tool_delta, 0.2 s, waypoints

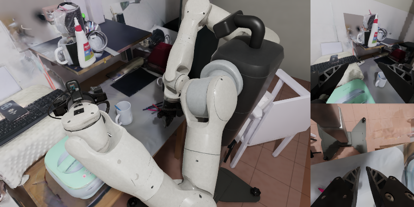R 44 692 586, -13 97 -19, -72 -22 -66, 17. L -259 374 450, -42 28 86, 89 -2 45, 82. Camera 752, -1 68 73, 100 2 0

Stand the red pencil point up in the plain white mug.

R451431485518474483501
